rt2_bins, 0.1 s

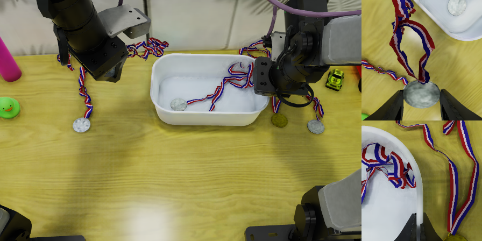R 318 -217 54, 43 9 -90, -6 -99 -13, 2. L 289 95 151, 18 -13 -97, -76 -65 -5, 35. Camera -86 -3 556, 54 -5 -84, -5 -100 3

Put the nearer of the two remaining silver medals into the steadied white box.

0 128 128 128 128 128 128 255 136 112 128 129 128 108 255
